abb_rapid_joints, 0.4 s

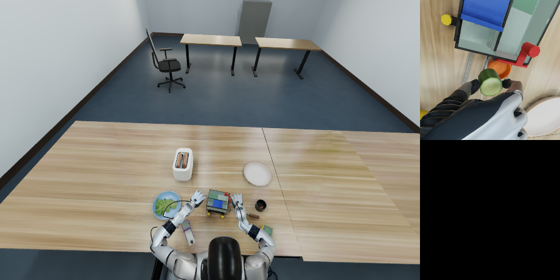R joints -40 -39 53 -9 -63 43 42, 365 -109 112, 20 -9 -98, 97 17 18, 31, tips 7 76 135, 8 121 135, -5 80 89, -20 82 88, -33 86 82. L joints -34 57 -35 -10 37 0 -21, 344 106 150, 21 -15 -96, 80 -54 26, 30, tips -5 77 132, -6 122 132, 7 81 87, 20 83 85, 34 87 79. Camera -50 65 1147, 68 1 -74, 6 -100 3
T_ROB_R: MoveAbsJ [-39.5,-39.2,52.9,-9.0,-63.1,42.9,42.0], vmax, fine, tool0;
T_ROB_R: g_MoveTo 31.4;
T_ROB_R: Set_thumb [7.4,75.8,134.9];
T_ROB_R: Set_index [8.1,121.4,135.2];
T_ROB_R: Set_middle [-5.3,79.5,89.2];
T_ROB_R: Set_ring [-19.7,81.9,87.6];
T_ROB_R: Set_little [-33.4,85.6,81.9];
T_ROB_L: MoveAbsJ [-34.1,56.9,-34.7,-9.9,36.8,-0.4,-20.7], vmax, fine, tool0;
T_ROB_L: g_MoveTo 30.3;
T_ROB_L: Set_thumb [-4.6,77.5,132.4];
T_ROB_L: Set_index [-6.2,122.2,132.2];
T_ROB_L: Set_middle [6.8,81.0,87.0];
T_ROB_L: Set_ring [20.2,82.7,84.8];
T_ROB_L: Set_little [34.1,87.2,78.7];

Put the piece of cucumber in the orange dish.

T_ROB_R: MoveAbsJ [-42.0,-34.3,53.3,0.6,-63.8,44.3,39.8], vmax, fine, tool0;
T_ROB_R: g_MoveTo 15.3;
T_ROB_R: Set_thumb [7.4,75.6,135.0];
T_ROB_R: Set_index [7.9,120.6,135.1];
T_ROB_R: Set_ring [-19.7,81.9,87.7];
T_ROB_L: g_MoveTo 33.0;
T_ROB_L: Set_thumb [-4.5,77.9,132.2];
T_ROB_L: Set_index [-6.0,121.5,132.1];
